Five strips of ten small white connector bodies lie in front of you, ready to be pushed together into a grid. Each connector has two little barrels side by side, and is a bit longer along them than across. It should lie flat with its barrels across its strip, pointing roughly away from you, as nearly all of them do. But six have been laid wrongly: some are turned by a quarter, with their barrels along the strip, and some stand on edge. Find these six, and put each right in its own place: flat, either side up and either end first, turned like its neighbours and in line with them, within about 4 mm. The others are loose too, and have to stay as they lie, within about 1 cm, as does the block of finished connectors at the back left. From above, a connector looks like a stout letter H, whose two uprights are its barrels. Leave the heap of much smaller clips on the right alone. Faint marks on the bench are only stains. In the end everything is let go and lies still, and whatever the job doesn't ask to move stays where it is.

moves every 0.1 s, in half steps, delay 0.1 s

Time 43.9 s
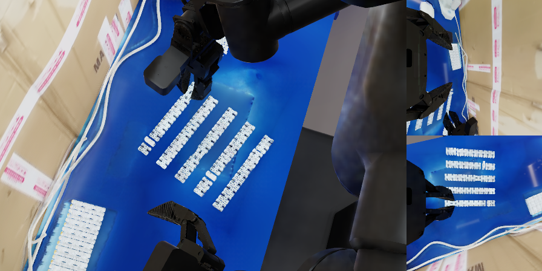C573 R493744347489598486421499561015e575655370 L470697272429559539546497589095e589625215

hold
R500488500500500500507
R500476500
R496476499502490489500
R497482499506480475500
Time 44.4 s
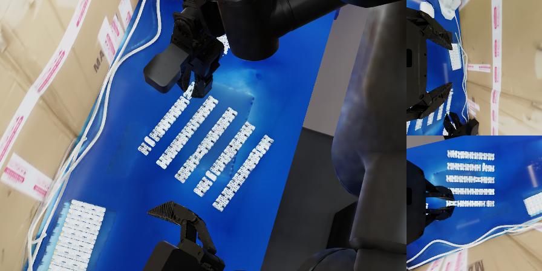C573 R495741346492599486420502560015e574654372 L470697272429559539546497589095e589625215

R486488507506446492500
R482494510501416510500
R502502518502410512500
R501500515502410512500
R496498514502408512500
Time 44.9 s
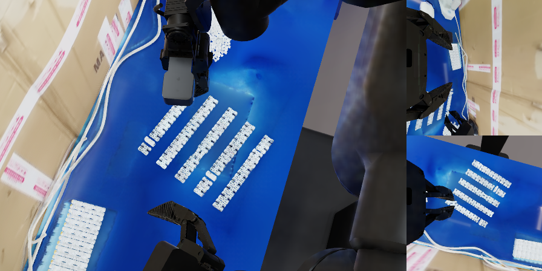C573 R494740345501599486400501501016e565649386 L470697272429559539546497589095e589625215

R495500516502408512500
R494500519500410513500
R493500517500410513500
R491502518502442495500
R490504514504472475500
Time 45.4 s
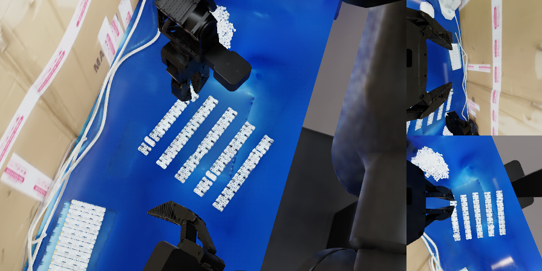C573 R495740346504599487432493427016e556640399 L470697272429559539546497589095e589625215

R481500500501488485500
R480498498
hold
hold
hold
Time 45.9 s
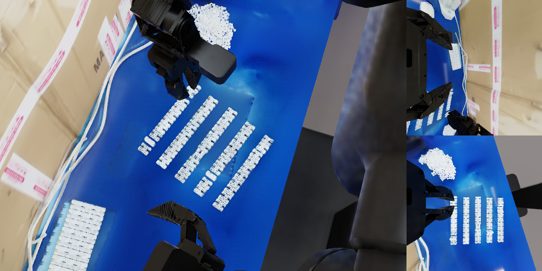C573 R493741347514598489439500421016e547639396 L470697272429559539546497589095e589625215

hold
hold
R497504499
R496510499
R497510499 Le481494462
R500508500 Le474494450
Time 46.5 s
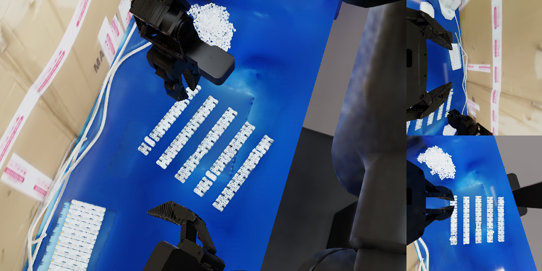C573 R493742346514598489439499421016e546639396 L470697272429558538545496589095e589625214

R500504500500500500514 L503502503
R501502502500500500510
R500500500500500500507
hold
hold
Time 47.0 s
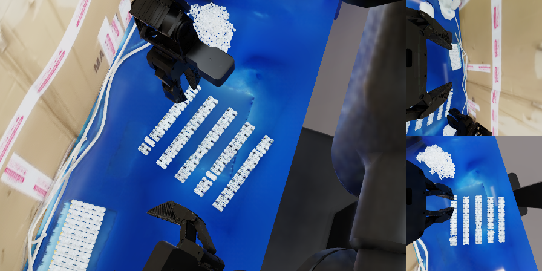C573 R493742346514598488439499421025e546640395 L470697272429559539546497589095e586624210

hold
hold
R500488500 L513512513501516502460
R500474500 L524522526501532504460
R521462506 L526530521499534503460e455494442
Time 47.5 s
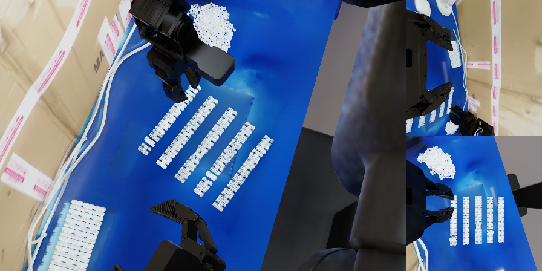C573 R493740346514598489439500421025e548639397 L473699275434557548556496582078e583624205

R545458514 L520524516499530504460e455498450
R554464515 L517520518501526504471
R556468517 L517522518501524502482
R561466517 L517520519501528502491
R561470517 L515518518501526502500
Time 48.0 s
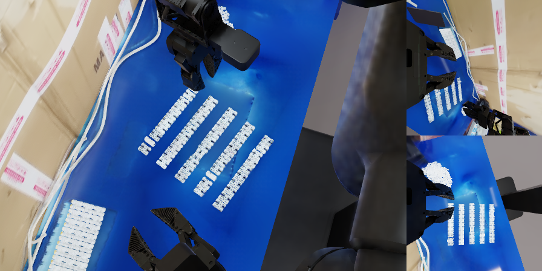C573 R505730350513598489439499421025e558635405 L479705280447555564576497565034e574624196

R561472517 L514518516501524504500
R563470519 L517520519501526504500
R559472518 L514520516501524502500
R561472517 L512518517501526504500
R563468519 L515520520503528503500
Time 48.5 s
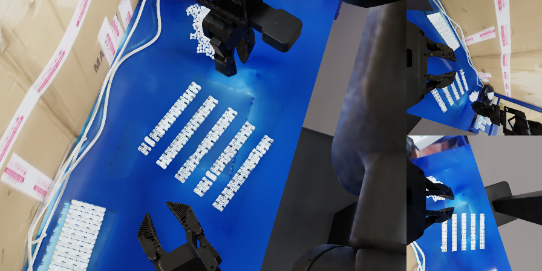C573 R518724353514598488439499421025e569628412 L483709284460553575588498548033e566626192

R559470518 L514520516503524501500
R557470519 L512520517501524504500
R561466519 L515520520501528504500
R559466518 L512518517503524501500
R545466514 L513522521503528503500
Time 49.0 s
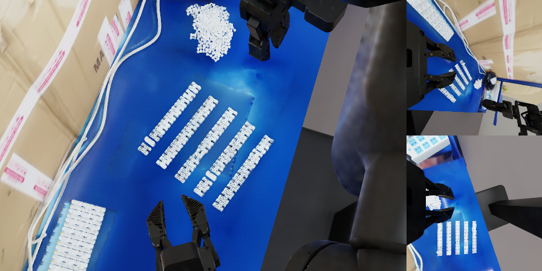C573 R533715357514598488439499421025e579616419 L489714289479551584597498525033e556631191

R531466511 L521528525503536503500
R516480505 L520530527503538503500
R505494502 L515530526505538502500
L516530528505538502500
L513530527505536502500
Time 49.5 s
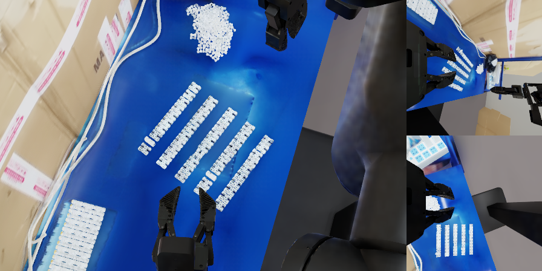C573 R538711359514598489439500421025e582609422 L497722295511547588599499488033e541640197

L514530529504536501500
L514532529504538501500
L512530530504538501500
L508530525504532501500
L500520519503520501500
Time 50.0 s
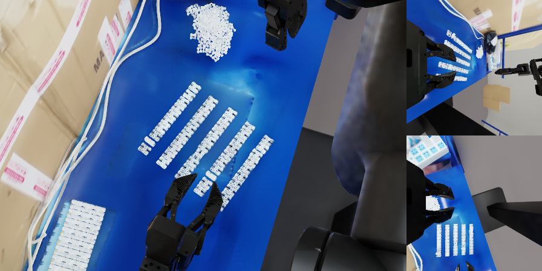C573 R538711359514598489439499421025e582609422 L504730301541543581589500455033e527649209

L500518513503516501500
L503518509503518501500
L501520510500516500500
L497514510502514499500
L499512509502512499500
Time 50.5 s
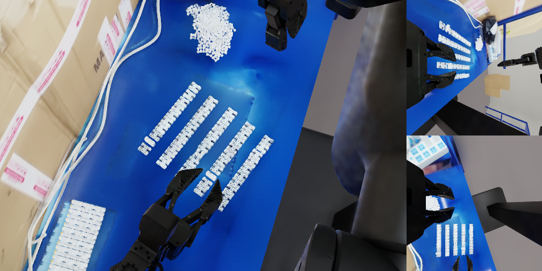C573 R538711359514598489439499421025e582609422 L505735303551542575582500443033e519653220

L494512506
L495512504
L496514501
L497508503
L497502503
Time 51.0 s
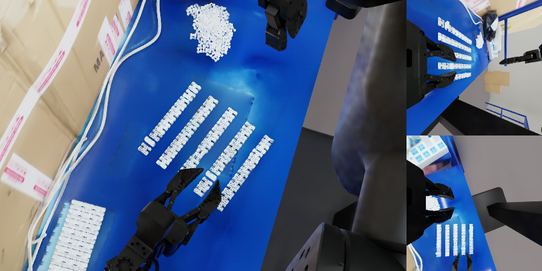C573 R538710359514598489439499421025e582609422 L505738303555541573580500440033e514654227

hold
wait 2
L501510504
L502520506
L499520504
L496516501
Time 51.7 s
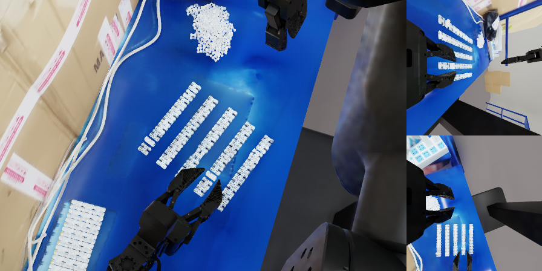C573 R538710359514598489439499421025e582609422 L506741304555541573580501440033e511654233

L496512499
L496508501
L494504502500500500483
L496502501500500500483
L496500501500500500487
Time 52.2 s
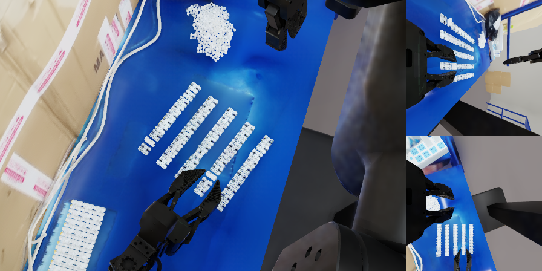C573 R538710359514598489439499421025e582609422 L506743304554542573580500440021e506654240

L498500501500500500495
hold
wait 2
L500490500
L500482500
L499476498e551504413
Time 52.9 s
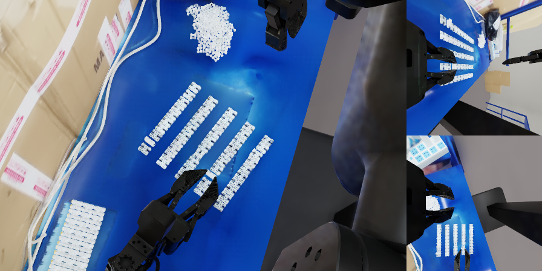C573 R538710359514598489439499421025e582609422 L505741305554542573580500440019e508653236

L508470497
L510484499489502510500
L506494500475500519500
L507490502472502524500
L510492503472502524500
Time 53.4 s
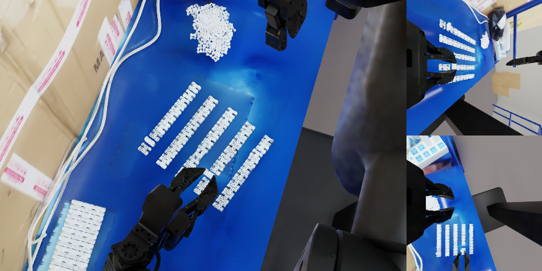C573 R538710359514598489439499421025e582609422 L505739304548559565580500440019e519652216

L508494506472500524500
L508494504472500522500
L509494508474502522500
L509496508474502522500
L510496509472500522500
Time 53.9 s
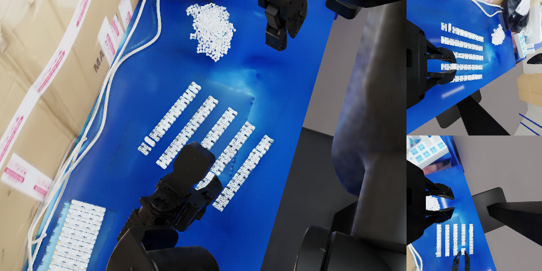C573 R538710359514598489439499421025e582609422 L505740304532584544580501440019e526650211

L512496511472500522500
L513496514473502520500
L511498513473502520500
L506498513474502522500
L510500511474502522500
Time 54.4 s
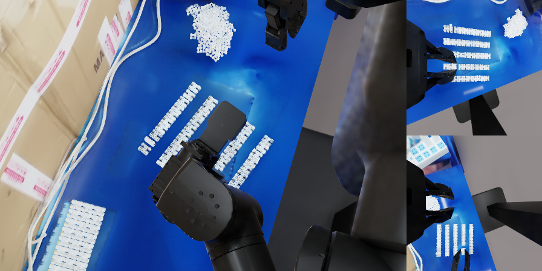C573 R538710359514598489439499421025e582609422 L505740304514597520580501440019e529654218

L510504509471500520500
L511506509471500520500
L507506508478502516500
L508506506484502510500
L500504500492500507500
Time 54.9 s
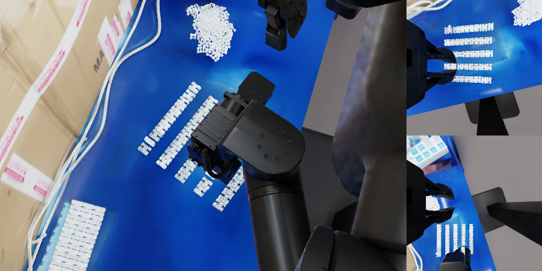C573 R538710359514598489439499421025e582609422 L506741305495600495580501440019e531658232

hold
Le489500499
Le489500499
hold
hold
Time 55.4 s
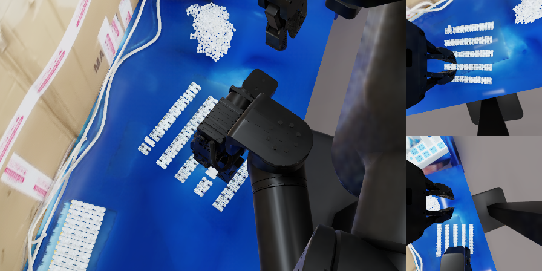C573 R538710359514598489439499421025e582609422 L506741305494600495580501439019e531658234

hold
L499506496
L498512494
L498512494
L498510494
L499506496
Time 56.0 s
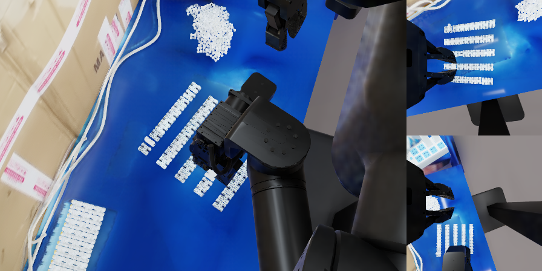C573 R538710359514598489439499421025e582609422 L506743305494600495580502439019e530658234

Le489500499
L499500498499500498512
L497498499500500500512
L500500500500500500510
hold
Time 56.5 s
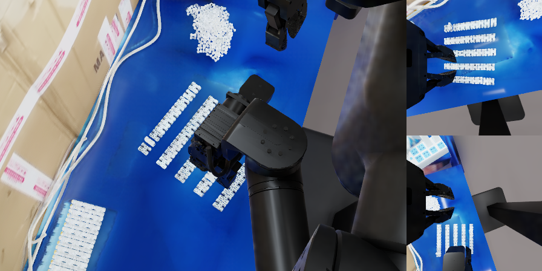C573 R538710359514598489439499421025e582609422 L505744304494600494580501440029e529658234

hold
hold
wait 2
L500486500
L500474500
L481474513514500491500
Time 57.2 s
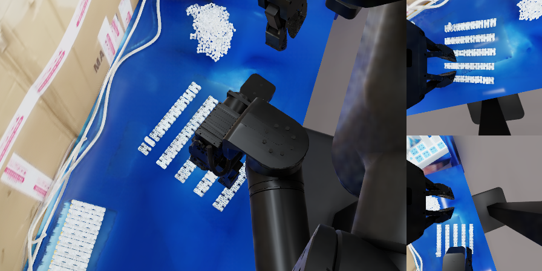C573 R538710359514598489439499421025e582609422 L506742304495600494580500440031e528658233

L465482520527498480500
L442484516530494481500
L443486517530496481500
L445490519530496481500
L440492516530494481500
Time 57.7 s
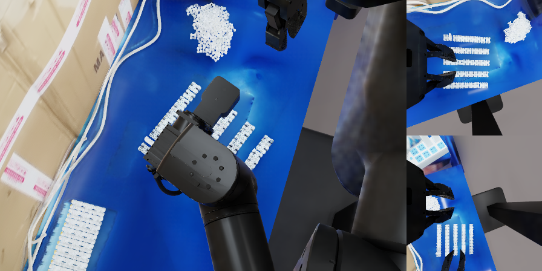C573 R538710359514598489439499421025e582609422 L499738310514597518580500441031e522655225

L441496514530496481500
L441498512528496482500
L443498511527494480500
L441500512530494481500
L441502512530496481500
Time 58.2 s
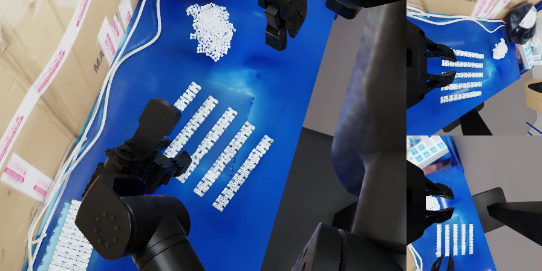C573 R538710359514598489439499421025e582609422 L488736316531583546582501443031e515653223

L449502511526496483500
L461502509516496490500
L471504508512496492500
L476502510516498490500
L475504507514498491500
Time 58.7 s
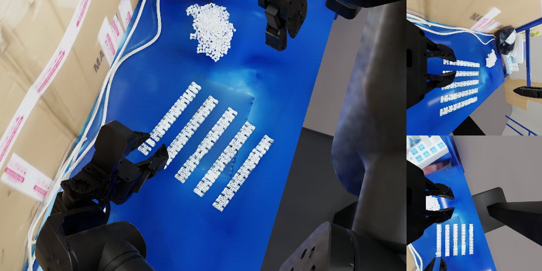C573 R538710359514598489439499421025e582609422 L478736320540567563583501445031e507652229

L479504505510498492500
L481502506508498493500
L488506502
L494512500
L498514501
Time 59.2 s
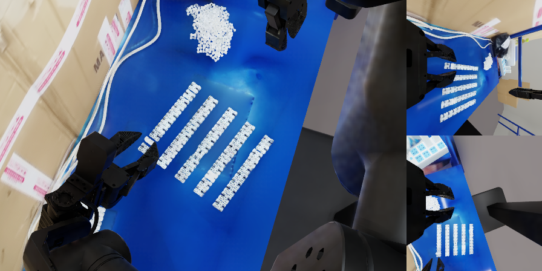C573 R538710359514598489439499421025e582609422 L475738321542561567584501446031e502651236

L500510500
hold
hold
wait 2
L503510501
L505520502
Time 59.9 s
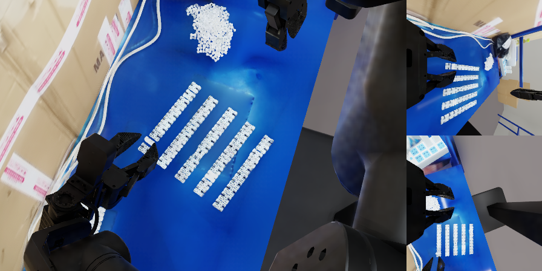C573 R538710359514598489439499421025e582609422 L475740321542561567584501446031e500651239

L503518501
L500512500
L498506501500500500485
L500502500500500500485
L500500500500500500489
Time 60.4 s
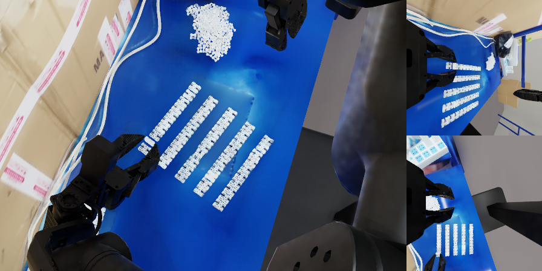C573 R538710359514598489439499421025e582609422 L475743321543561567584500446024e499650242

L500500500500500500495
hold
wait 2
L499492498500500500507
L499482498
L500474500
